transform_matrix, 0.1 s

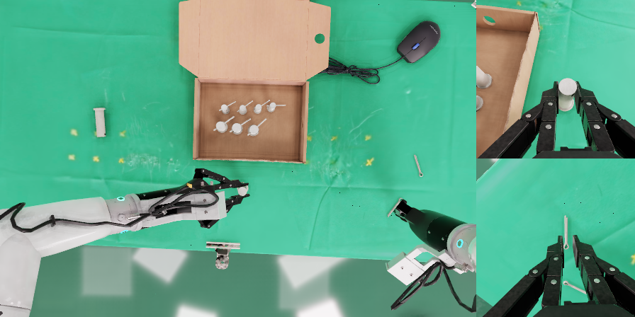R 309 -341 46, 1 0 -100, 59 80 0, 12. L 355 0 57, 8 -74 -66, -99 -11 0, 19. Camera 455 -1 871, -4 1 -100, 1 -100 -1
right matrix: -0.805 0.594 0.006 0.309 0.594 0.805 -0.003 -0.341 -0.007 0.001 -1.000 0.046; gripper: 0.012
left matrix: 0.071 -0.994 0.082 0.355 -0.658 -0.108 -0.745 0.000 0.749 -0.002 -0.662 0.057; gripper: 0.019

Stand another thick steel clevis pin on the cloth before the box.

right matrix: -0.805 0.594 0.006 0.309 0.594 0.805 -0.004 -0.341 -0.007 0.001 -1.000 0.046
left matrix: 0.061 -0.995 0.081 0.354 -0.664 -0.101 -0.741 -0.003 0.745 -0.008 -0.667 0.050; gripper: 0.000
